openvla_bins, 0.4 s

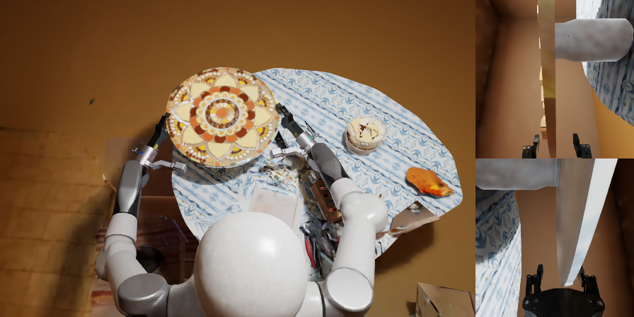R 162 -187 1328, -60 -74 29, 2 -38 -93, 61. L -270 -148 1312, 42 -83 36, 0 39 92, 61. Camera 1320, 1 -39 -92

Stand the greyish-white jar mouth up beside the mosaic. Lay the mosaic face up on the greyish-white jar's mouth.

136 128 126 128 128 128 229 120 130 126 128 128 128 228
